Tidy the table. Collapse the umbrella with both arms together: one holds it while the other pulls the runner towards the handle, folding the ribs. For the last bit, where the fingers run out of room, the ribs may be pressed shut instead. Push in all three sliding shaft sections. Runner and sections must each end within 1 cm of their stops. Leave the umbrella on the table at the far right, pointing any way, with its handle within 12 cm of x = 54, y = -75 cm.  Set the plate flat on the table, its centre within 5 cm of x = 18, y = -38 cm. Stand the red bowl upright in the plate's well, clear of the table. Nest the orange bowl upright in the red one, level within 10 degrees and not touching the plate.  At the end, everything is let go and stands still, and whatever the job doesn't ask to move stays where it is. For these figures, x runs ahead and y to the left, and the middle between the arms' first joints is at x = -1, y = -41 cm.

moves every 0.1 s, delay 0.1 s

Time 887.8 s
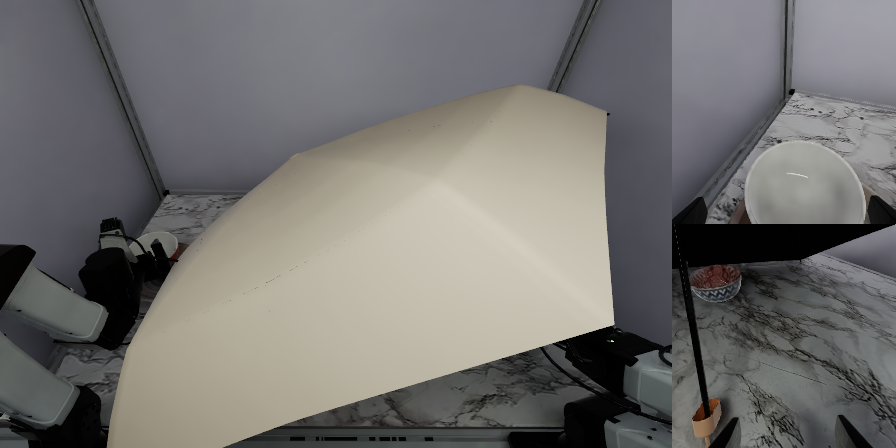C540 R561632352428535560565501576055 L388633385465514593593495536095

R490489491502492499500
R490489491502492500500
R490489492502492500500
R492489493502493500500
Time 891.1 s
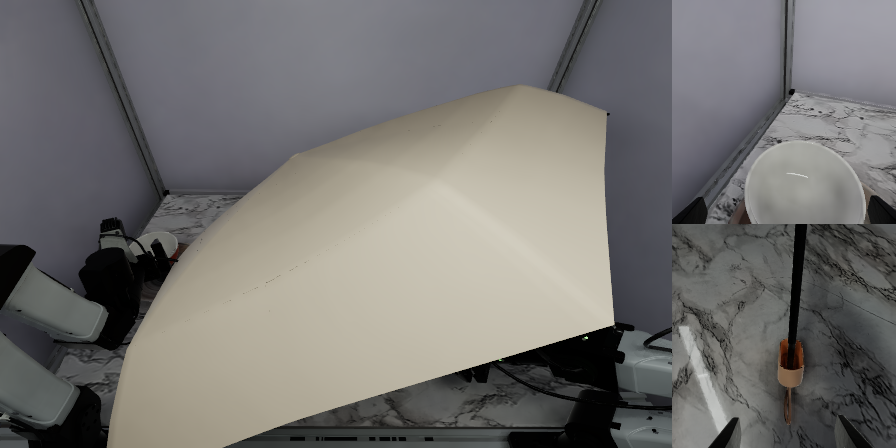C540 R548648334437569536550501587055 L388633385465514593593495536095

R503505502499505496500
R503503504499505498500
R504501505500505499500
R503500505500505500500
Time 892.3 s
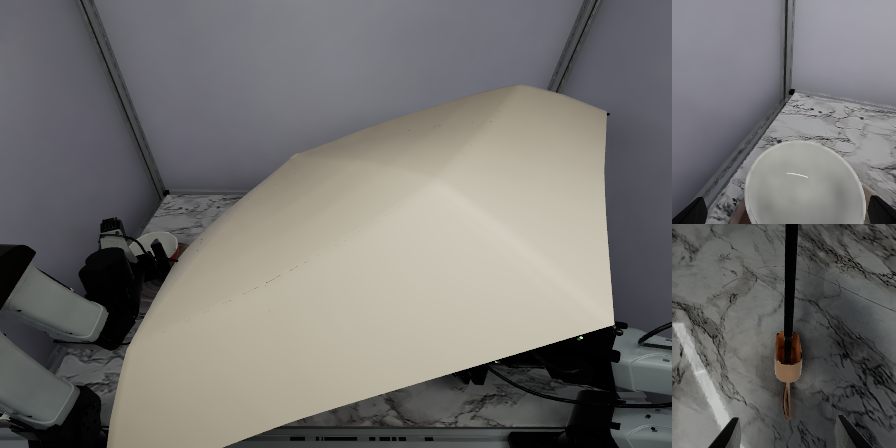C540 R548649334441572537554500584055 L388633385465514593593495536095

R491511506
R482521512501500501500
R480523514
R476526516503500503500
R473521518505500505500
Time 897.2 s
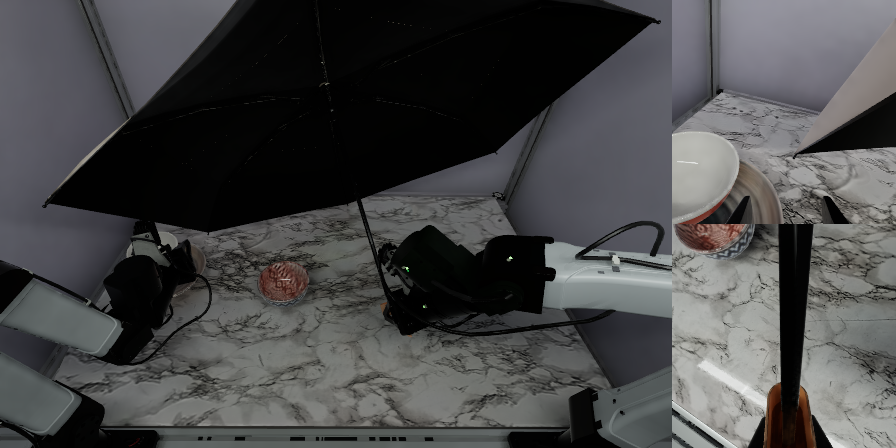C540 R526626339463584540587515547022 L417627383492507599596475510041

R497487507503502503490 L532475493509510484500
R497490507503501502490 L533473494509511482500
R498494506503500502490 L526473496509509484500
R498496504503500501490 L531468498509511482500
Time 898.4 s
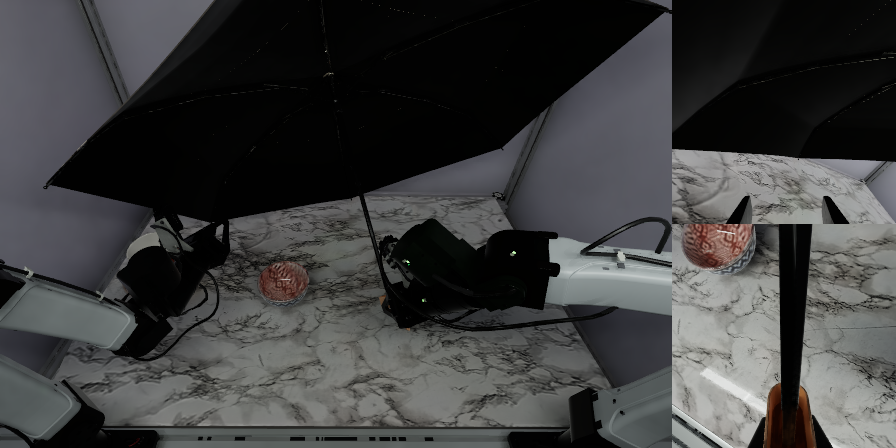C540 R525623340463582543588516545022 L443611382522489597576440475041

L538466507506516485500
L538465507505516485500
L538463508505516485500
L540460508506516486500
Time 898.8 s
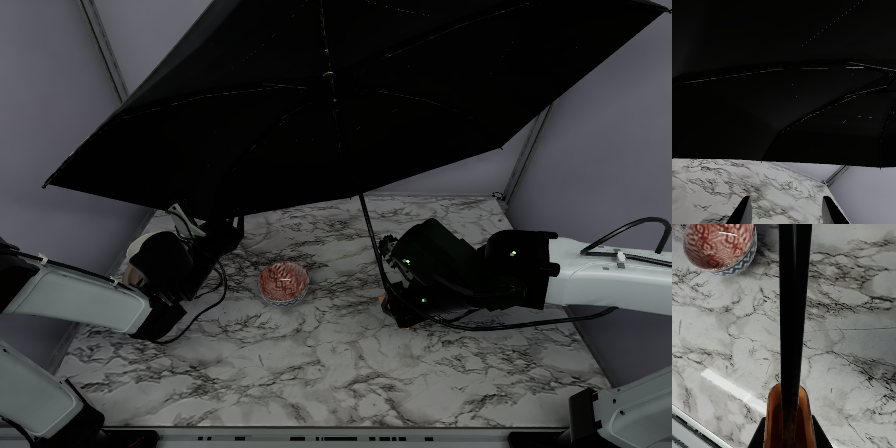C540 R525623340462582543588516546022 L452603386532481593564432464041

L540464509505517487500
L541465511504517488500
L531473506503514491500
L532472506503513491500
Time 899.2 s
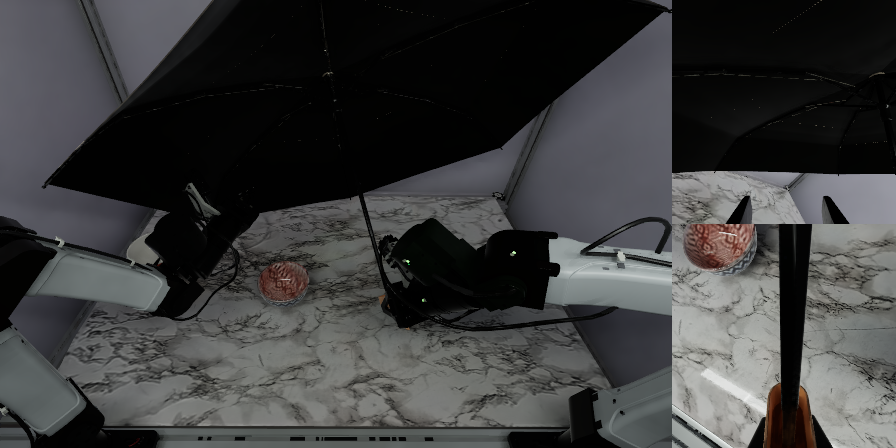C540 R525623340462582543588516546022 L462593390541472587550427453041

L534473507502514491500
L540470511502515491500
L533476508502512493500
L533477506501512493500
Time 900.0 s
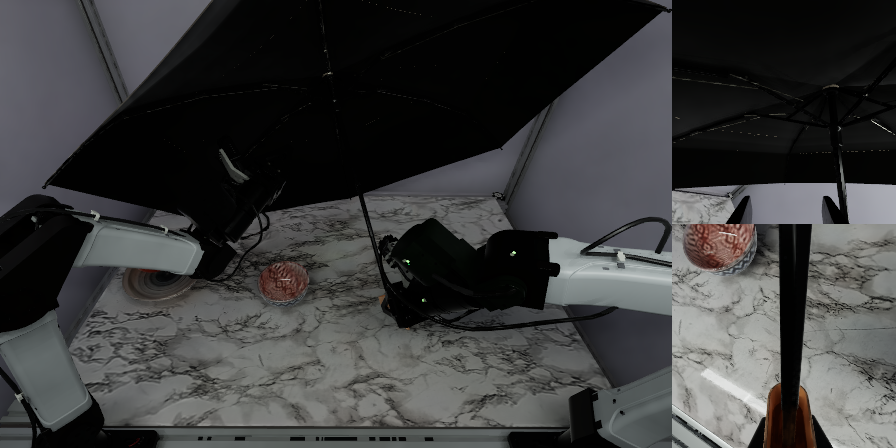C540 R525623340462582543588516546022 L479577398552460576526423442041

L526486503500510496500
L526486503501509497500
L524487501501508497500
L520488500501507498500
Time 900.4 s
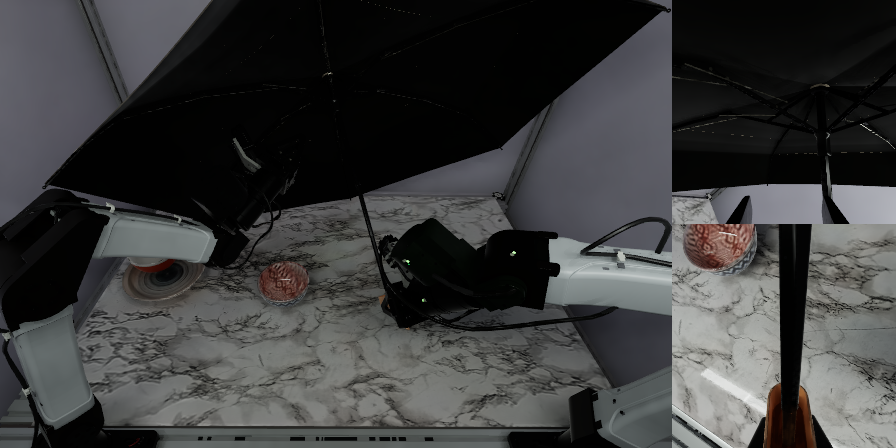C540 R525623340462582543588516546022 L486573401555457572518423439041

L518490499500506498500
L516491500500506498500
L515491499500505498500
L515492499501505499500
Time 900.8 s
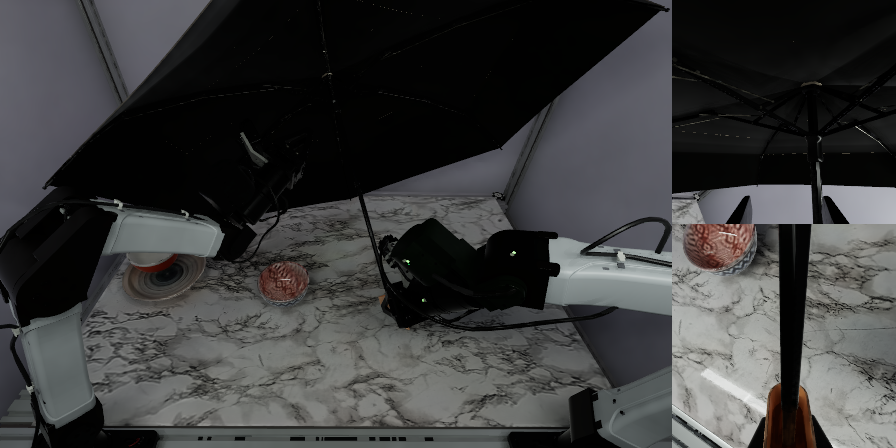C540 R525623340462582543588516546022 L489571401556455569514423438041

L515492499500505499500
L512493499501504499500
L510494498500504499500
L508496497500503500500
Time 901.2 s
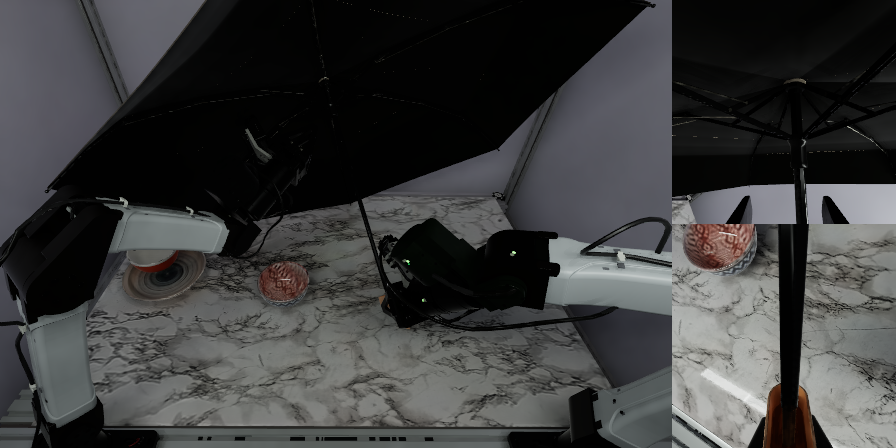C540 R525623340462582543588516546022 L491570402557454568512422438041

L507496497
L507496497
L507495496
L506496497
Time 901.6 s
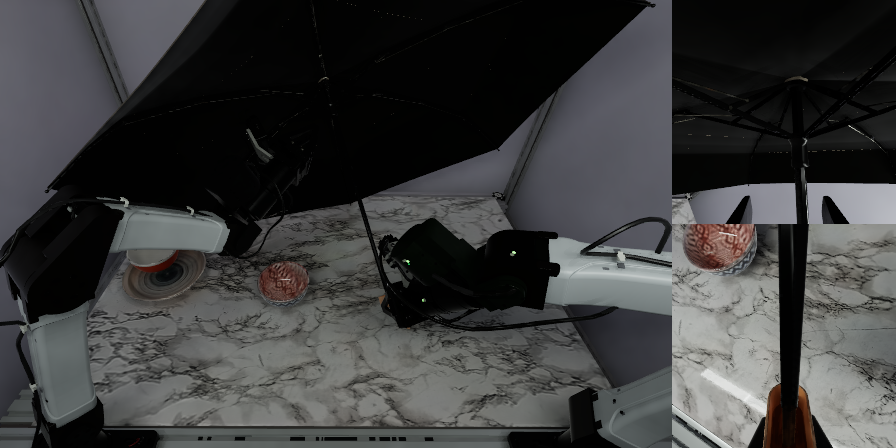C540 R525623340462582543588516546022 L492569402558454568511422438041

L504498498
hold
hold
hold
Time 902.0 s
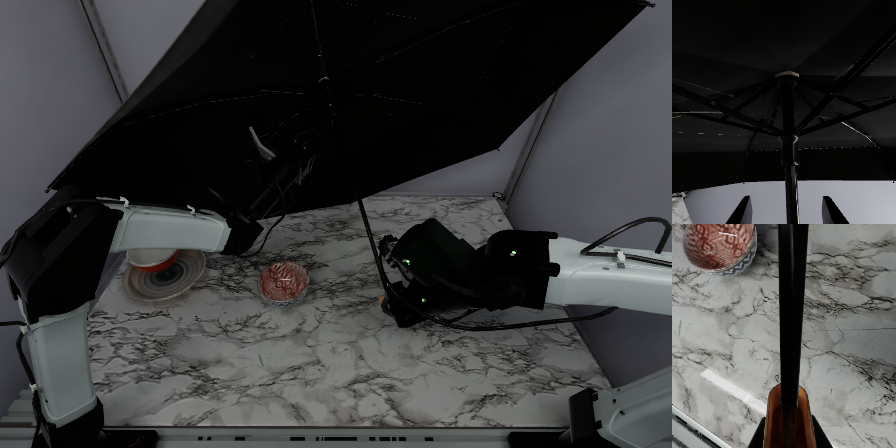C540 R525623340462582544588516546022 L493568401559454566510423437041

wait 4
L507492508501500498500
L514484515502500497500
L520479522502500497500
L522482524
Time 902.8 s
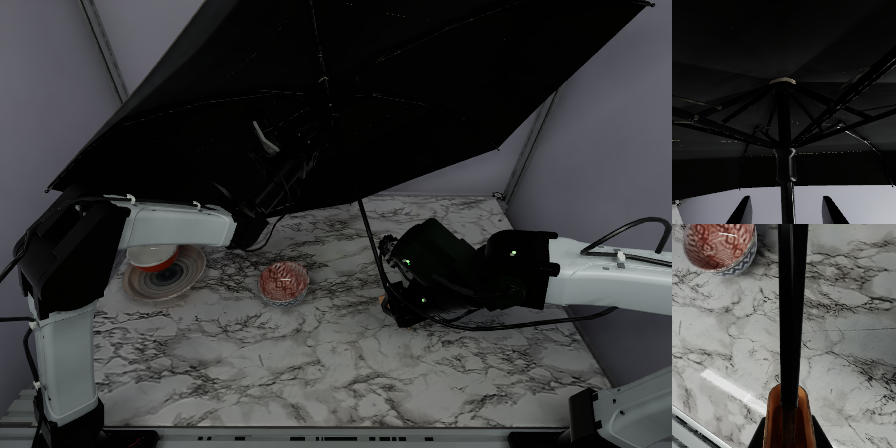C540 R525623340462582544588516546022 L496565404558451565508424436041

L515491517
R502502499 L507498511
R503503498 L499502506
R503503498 L497501504
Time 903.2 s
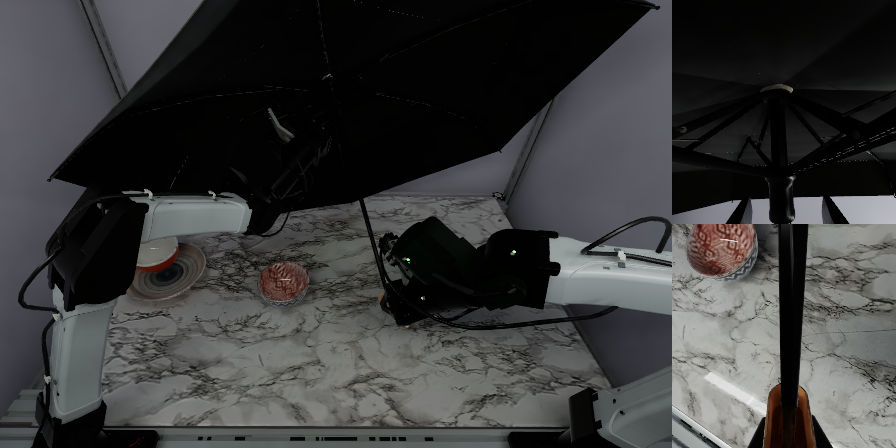C540 R524622341461581544588518544022 L502562409559451564507424435041

R502503498 L497499503
R502503498 L496498503
R502503498 L496498502
R502502498 L497498501
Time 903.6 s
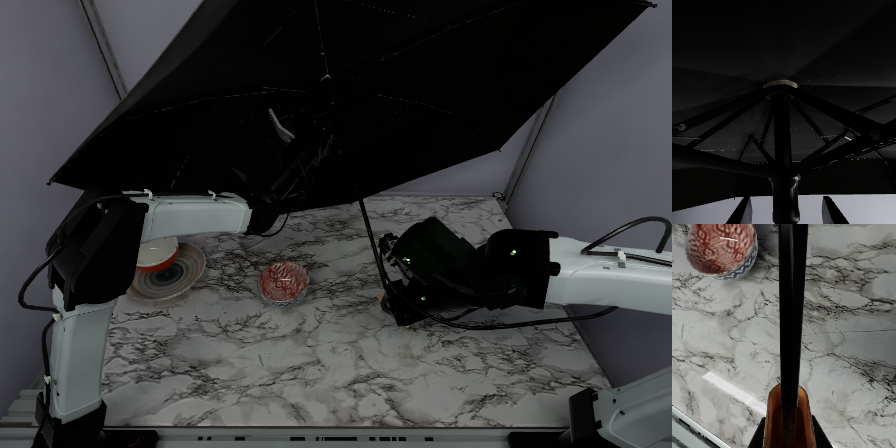C540 R524622341462581544588517545022 L502562409559452565507423436041

R502502499 L498497500500499499460
R502502499 L498497500500499499460
R502502499 L497497500500499499477
R501502498 L498497500501499499485
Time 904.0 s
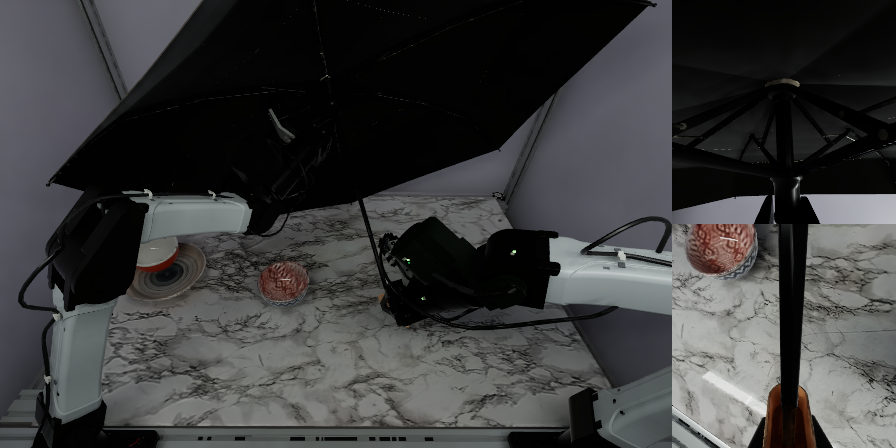C540 R524622341462581544588517545022 L502563409559452565508423436016

R501502498 L498497500501499499485
R502502498 L498497500501499499485
R502502499499499499507 L498497500
R502502499 L498497500
R501502498 L498497500
R501502497 L498497500
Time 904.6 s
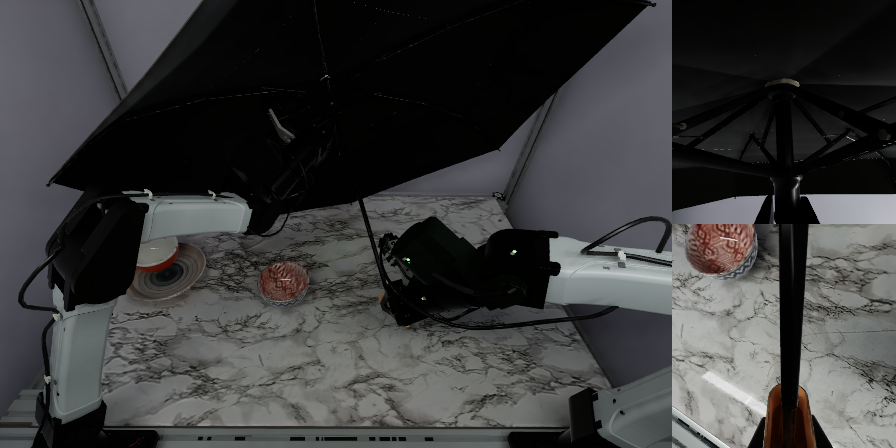C540 R525622341462581544588517545022 L502563409559452565508423436016

R501502498 L498497500
R499493505503500502500 L498494500
R496483512508501504500 L499490499
R492471520513503507500 L499486499
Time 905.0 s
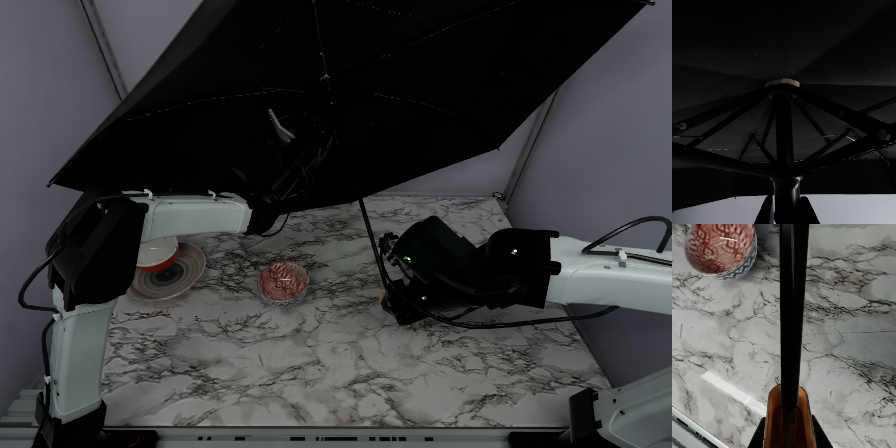C540 R525622341462581544587516546022 L502562409559452565508423436016

R488460528518504510500 L499483499
R486457530519505512500 L500485500
R482448536523506515500 L500488500
R479440540526506517500 L502491499497501502490
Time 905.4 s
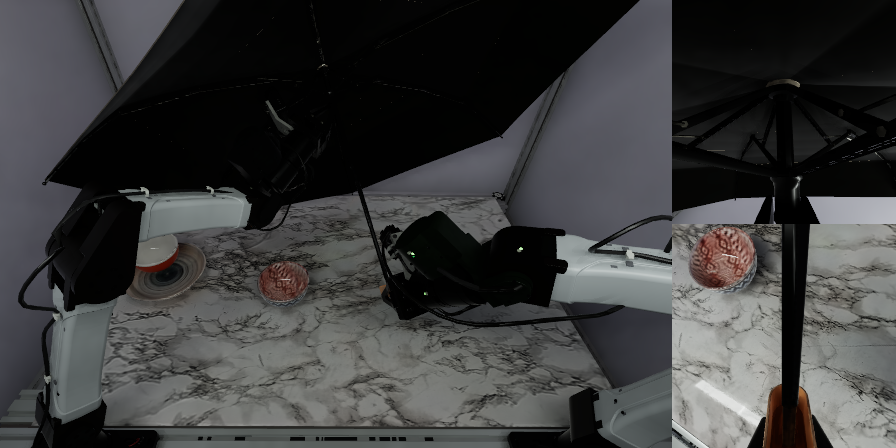C540 R525619344461577550587514547022 L501557409556448564507425434016

R479439540525507518500 L504495499497502503490
R478431545528508520500 L506497498496502504490
R481436539525508520500 L510502496496504505490
R479428545528509522500 L513503494496505506490
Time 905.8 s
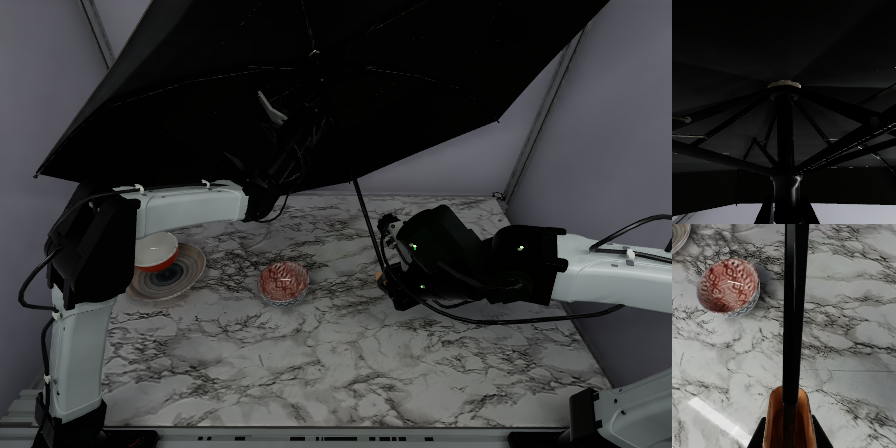C540 R523615348458571557586511550022 L497552412551445566507426433016

R481432540525509522500 L517508492495506507490
R482436537522509521500 L520513491495507508490
R483437535521509521500 L521514491494508508490
R481429541525510524500 L522512490495508508490
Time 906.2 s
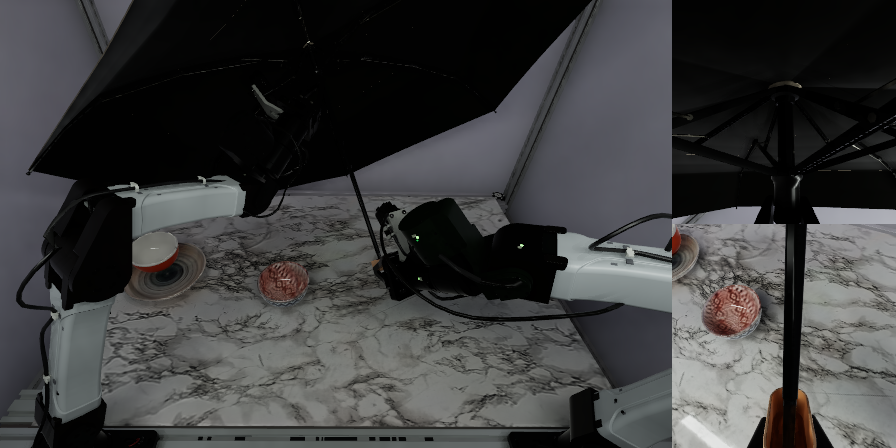C540 R521611352456564563586509551022 L495549412549444567507426433016

R482431539524510524500 L522512490495508509490
R483435536522510523500 L522513490495508509490
R483429539525510524500 L523511490495508509490
R485434535522510523500 L523512490495508508490
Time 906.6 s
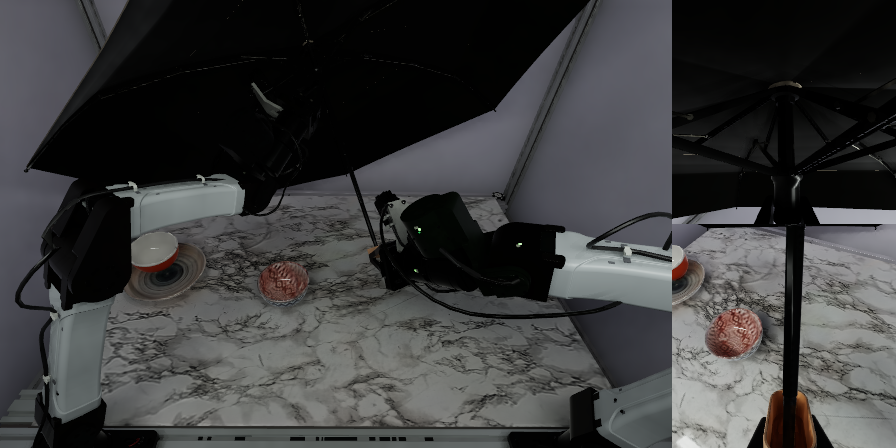C540 R519606356453557568586509551022 L495548412549444567507426433016

R485434535522510523500 L523512490495508508490
R485429539525510524500 L523512490495509508490
R487432536523510523500 L523514490494509508490
R486424541527510526500 L523512490494509509490
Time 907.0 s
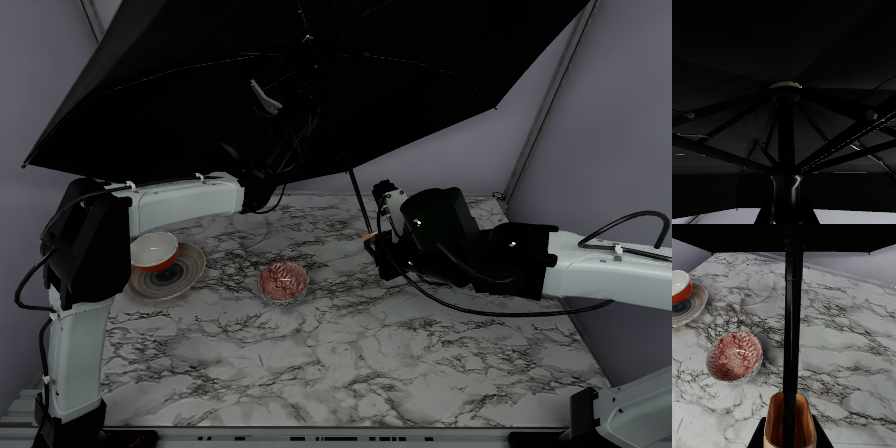C540 R516602361452548573586509551022 L495546412548444567508426433016

R489430534523509524500 L523513490494509509490
R492434529521509523500 L524514490494509508490
R495438525519508522500 L523514490495509508490
R493431531523509524500 L523513489495509508490
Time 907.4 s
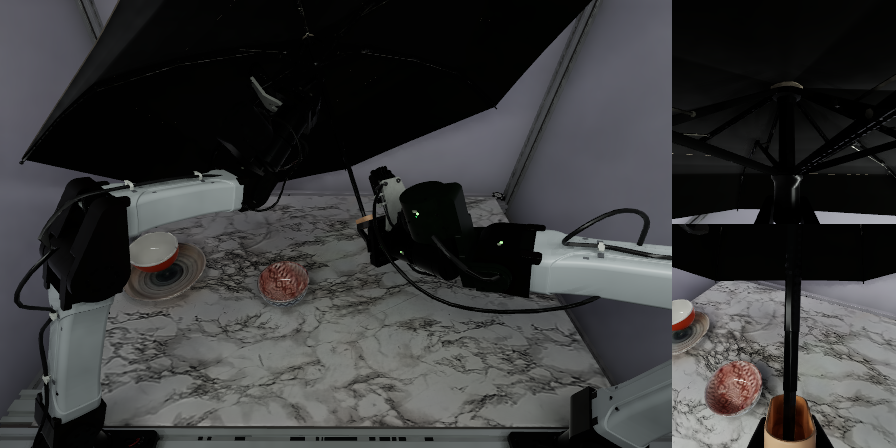C540 R514597366451538578586508550022 L495545413548444567508426433016

R490423539527509527500 L524512490495509508490
R491427535525509526500 L524513490494509509490
R495431529522508524500 L524514490494509509490
R496424530525508526500 L524514489494510508490
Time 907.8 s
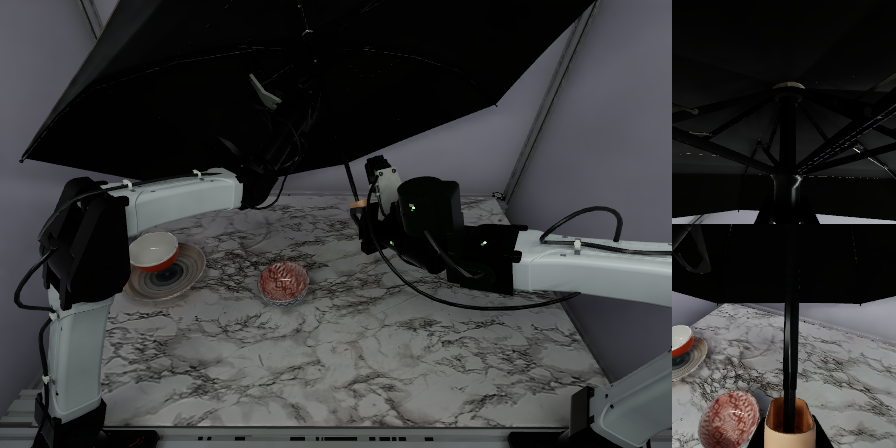C540 R510593372450526583587508550022 L494544413548444567509427433016

R499427526522507525500 L525514489494510508490
R497420532526508527500 L525514489494510508490
R500426525523507525500 L525514489494510508490
R503430520520506523500 L525514488494510507490
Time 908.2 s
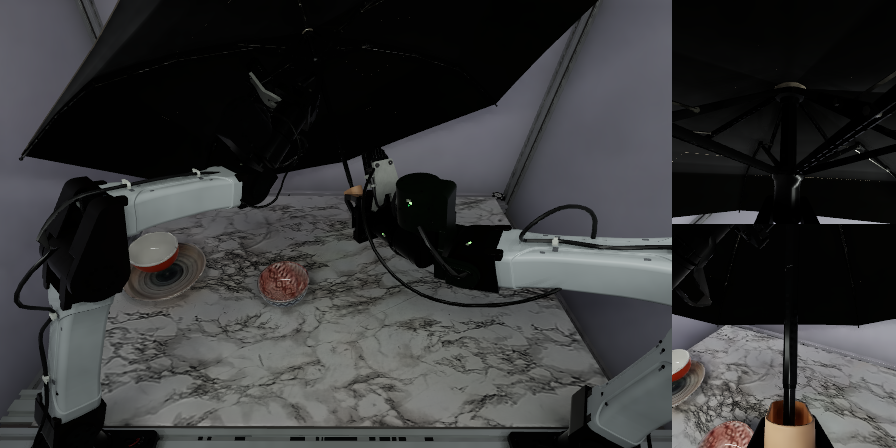C540 R508588377451514586587507549022 L494544413548444568509427433016

R506437513517505522500 L525515488494510507490
R504430520521506524500 L525515488494510507490
R500422530527507528500 L525514488494510508490
R501425527525506527500 L525515489494510508490
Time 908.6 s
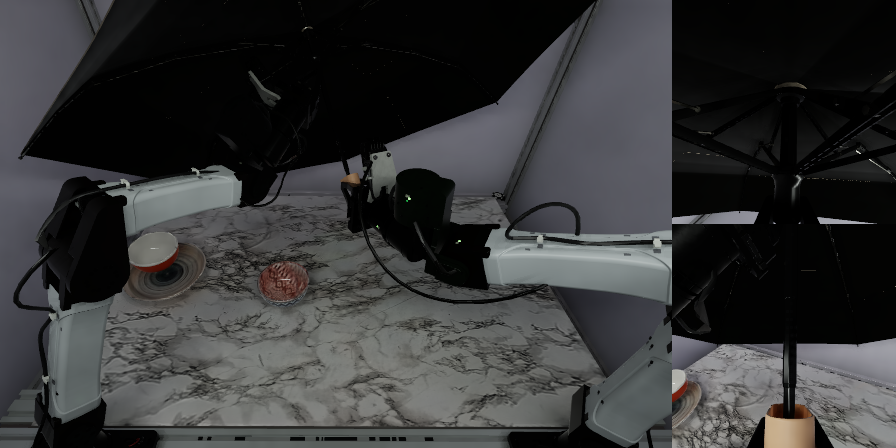C540 R506583381452504587587508548022 L494543413548445568509426433016

R505434519521505523500 L524514489495510507490
R507436518522505522500 L523511487497510506490
R504428525527505524500 L522508486497509505490
R505432523525505523500 L522509487498509506490
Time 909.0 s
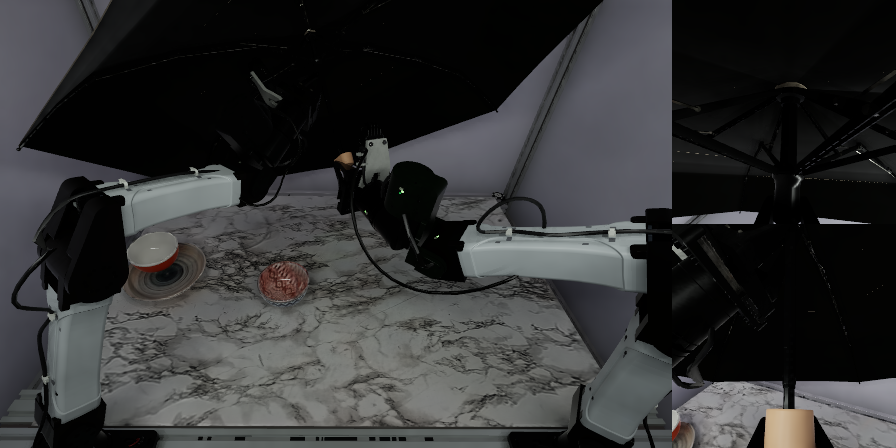C540 R503576387455488588588510546022 L495544413549447569510425435016

R510438515520503520500 L524512481498510506490
R515446506514501515500 L526513475498511507490
R516444506512501513500 L528515469498512508490
R517444507511500513500 L530517466499512509490
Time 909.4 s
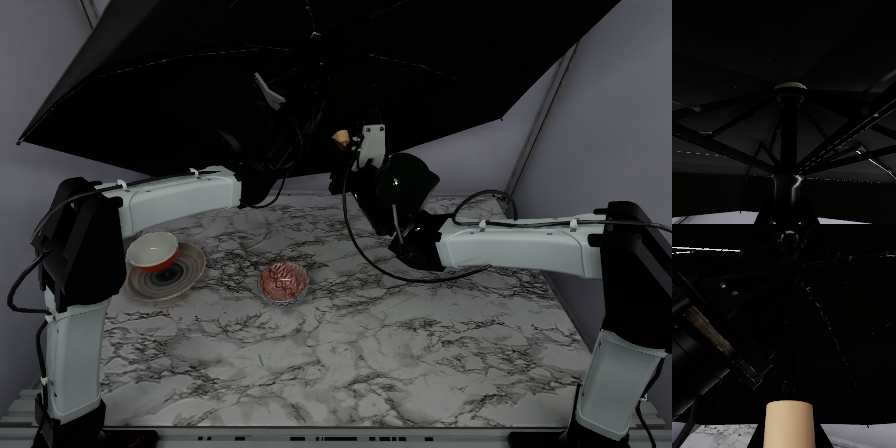C540 R502568392459475588589512545022 L497545411552449569510424436016

R517447508510500512490 L530519467499512509490
R516452509508500510490 L530521469499512510490
R515459508507499510490 L525519475500511509490
R514459507505497507490 L525519475499514511490
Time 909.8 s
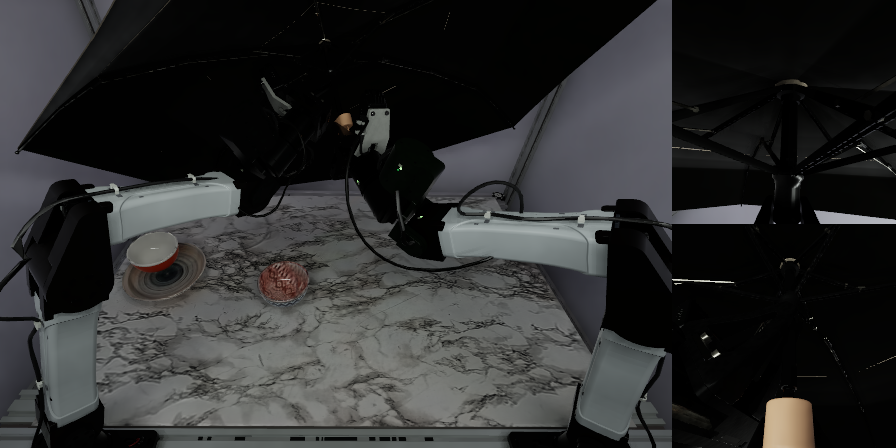C540 R502562394460472587589513545022 L501547405556451567509423437016

R516459509504497506490 L530522472499516513490
R518458509502496505490 L533523470499518514490
R519460508503497506490 L534523471499518514490
R520461507502497506490 L536524469500520514490
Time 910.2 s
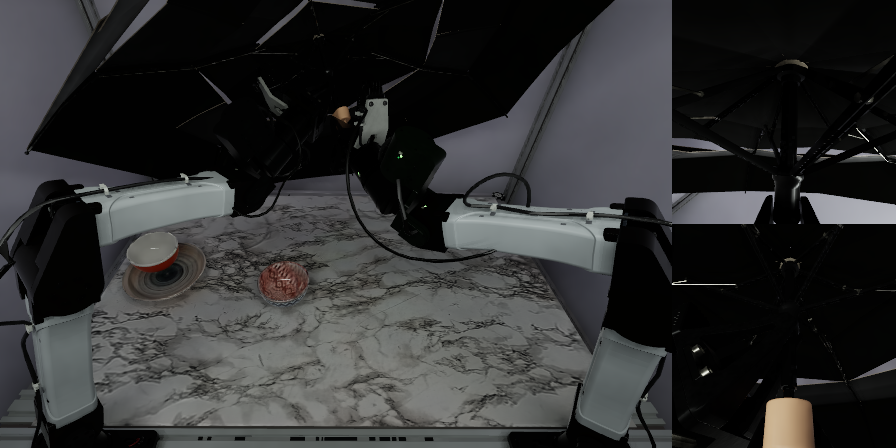C540 R502559395456474586587510547022 L500547404557454568511422438016

R519462506502498507490 L537524467501521514490
R518461505502498507490 L537523466501521514490
R518459505502498508490 L538522464502522514490
R518459504502497508490 L539522462502523515490
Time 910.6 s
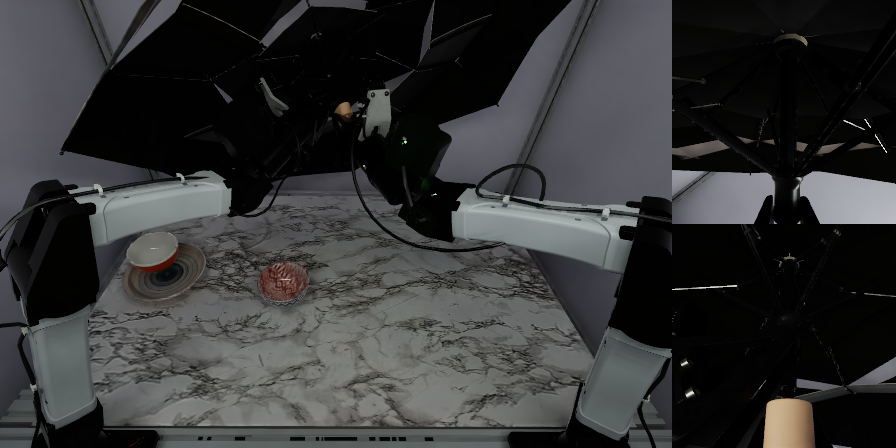C540 R502558396453480586587508549022 L501548403560457567511421440015

R517460504502498509490 L538522462503523514490
R517462503503498510490 L537522464503522513490
R517462502504499510490 L537521464503522513490
R517462502505499510490 L537520464504522513490
